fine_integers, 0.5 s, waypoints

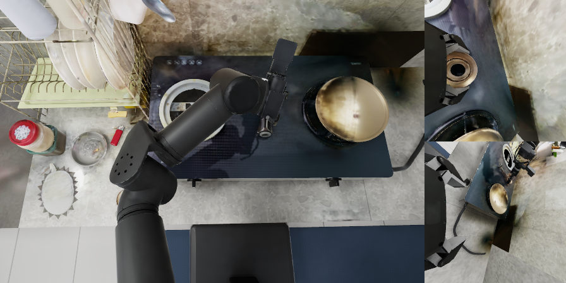R 256 -440 309, 75 28 -60, 36 -93 1, 107. L 560 -19 185, 54 -19 -82, -34 -94 0, 79. Camera 210 158 826, 28 -1 -96, -2 -100 0
25584,-43981,30865,-26325,-4927,-13216,10660,55971,-1883,18546,28593,-4988,8947,7881

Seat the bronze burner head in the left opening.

25584,-43981,30865,-26325,-4927,-13216,10660,55933,-1297,20848,28589,-5000,8930,3771
